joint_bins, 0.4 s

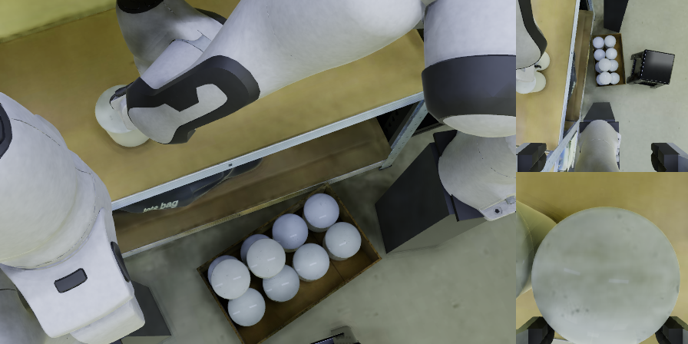R joints 12 29 -30 -124 34 141 70, 267 87 572, -13 -1 -99, 17 -98 -2, 75. L joints -2 -75 -3 -158 -1 83 43, 8 211 905, 2 1 -100, -99 -13 -2, 78. Camera -130 93 1409, 28 -10 -95, -34 -94 0

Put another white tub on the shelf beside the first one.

127 128 129 129 129 127 127 255 128 128 128 128 128 128 128 255
